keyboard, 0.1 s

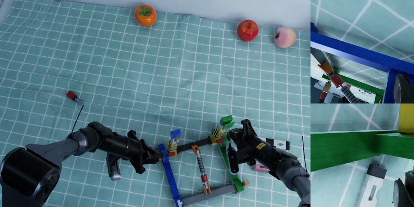R 247 966 337, -32 70 64, -22 -71 67, 20. L -6 974 265, 72 69 -8, -23 35 91, 16. Camera 1022, 0 91 42, 100 0 0

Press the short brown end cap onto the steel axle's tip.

R> a1 x20 L> x16
